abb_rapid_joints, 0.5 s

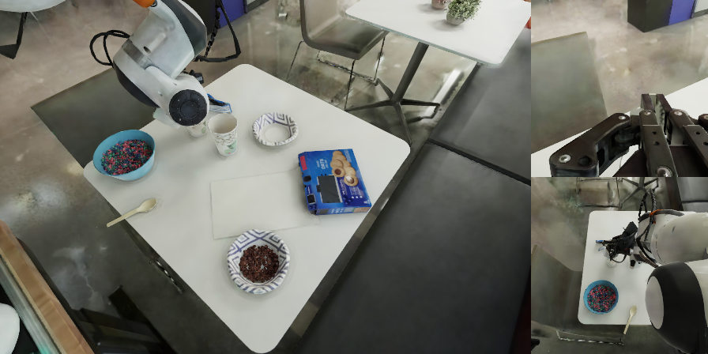R joints -2 33 8 -115 104 131 32, 655 216 198, 43 81 -40, 88 -48 -2, 9. Camera 313 -405 650, 43 37 -82, 64 -77 -1
MoveAbsJ [-2.2,33.3,8.3,-114.9,104.0,130.9,31.9], vmax, fine, tool0;
g_MoveTo 9.3;

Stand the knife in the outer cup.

MoveAbsJ [-3.0,40.4,8.3,-110.7,107.8,130.1,26.4], vmax, fine, tool0;
g_MoveTo 0.5;
